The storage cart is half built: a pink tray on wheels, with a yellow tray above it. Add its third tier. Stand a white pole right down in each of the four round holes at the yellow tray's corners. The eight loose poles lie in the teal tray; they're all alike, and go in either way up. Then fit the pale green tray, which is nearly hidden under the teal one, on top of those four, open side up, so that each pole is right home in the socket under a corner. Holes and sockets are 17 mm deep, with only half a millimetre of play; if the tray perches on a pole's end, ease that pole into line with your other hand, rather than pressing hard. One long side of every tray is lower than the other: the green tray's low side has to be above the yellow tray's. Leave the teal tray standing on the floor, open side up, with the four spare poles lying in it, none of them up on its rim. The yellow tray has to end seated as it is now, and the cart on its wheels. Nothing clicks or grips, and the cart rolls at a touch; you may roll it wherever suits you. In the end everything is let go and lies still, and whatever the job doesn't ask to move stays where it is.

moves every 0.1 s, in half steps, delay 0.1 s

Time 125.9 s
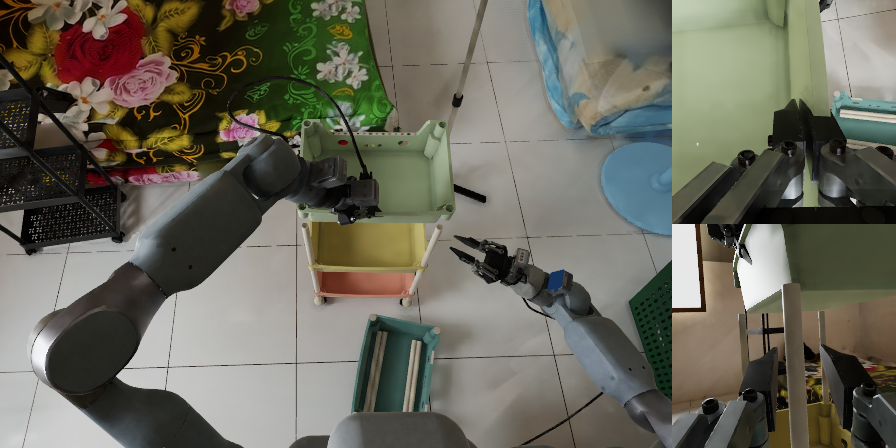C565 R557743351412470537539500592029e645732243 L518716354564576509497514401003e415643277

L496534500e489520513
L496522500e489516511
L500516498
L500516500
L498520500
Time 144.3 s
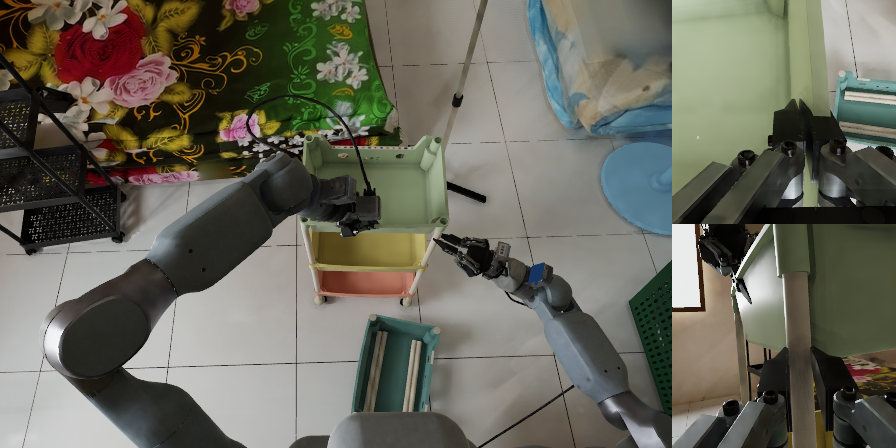C565 R547743355412469536538499592015e639746243 L517730355558580511497516401003e417645280

R500502498
hold
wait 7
L500502500502500502498
L500504500502500504498
hold
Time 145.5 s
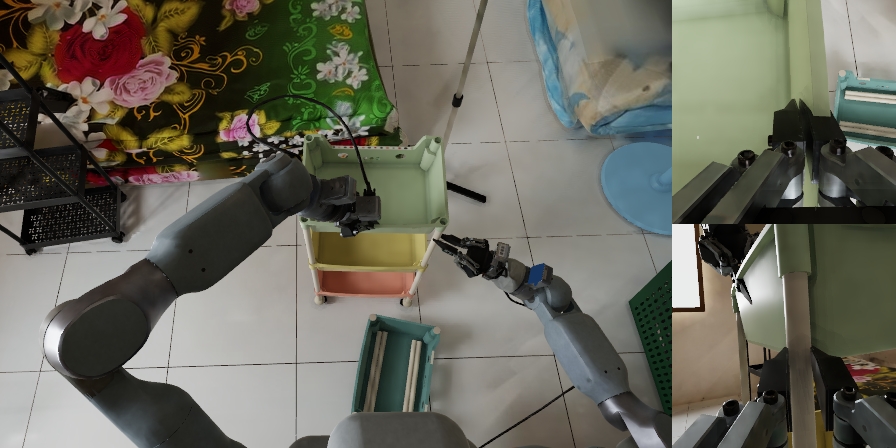C565 R547743355412469536538499592015e639746243 L517730355558581511497516401003e417645280

hold
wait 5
R500500500500500500514
R500500500500500500510
R530506494500502500507 L500500500502500502498
R559510490502506500500
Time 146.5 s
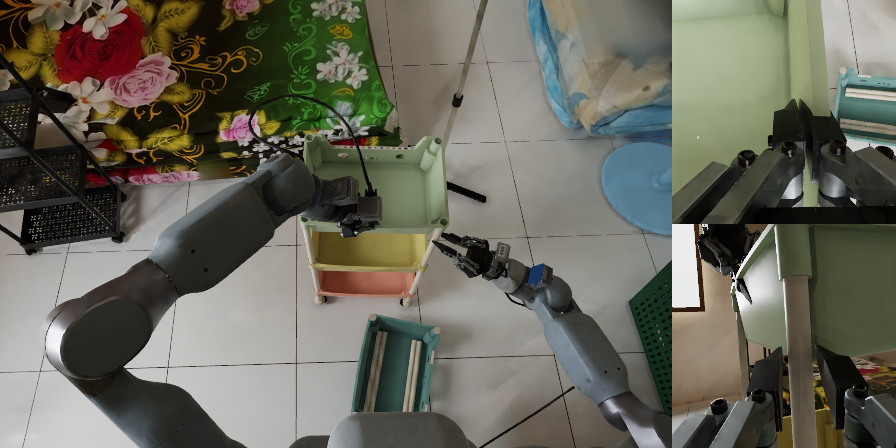C565 R548743354412469536538500592023e639746242 L517730355557582512497517401003e417645280

R565514492502506500500
R538512527500512500500
R520508562500522500500
R507500567502522502500
R501498566502522502500
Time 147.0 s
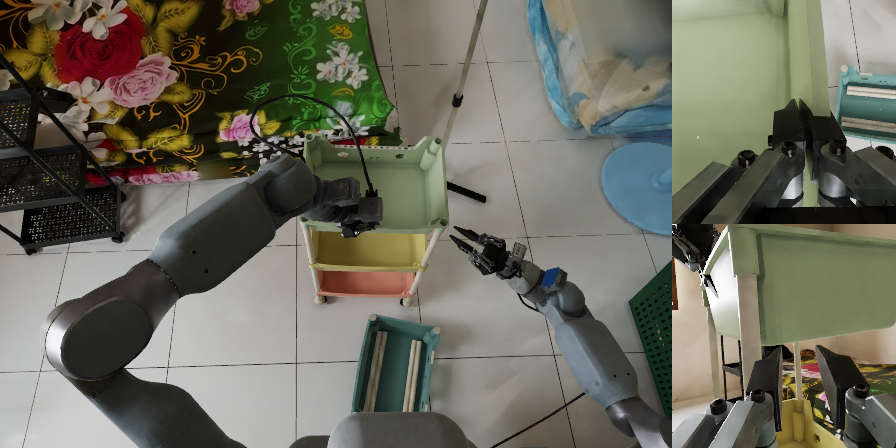C565 R559747361417470547550500587024e640745241 L517730355556582512497517402003e418644280

R497496570502522502500
R493492566502522502500
R489488567502522500500
R485484565502520500500e474534524
R484480559502518502500e472532524
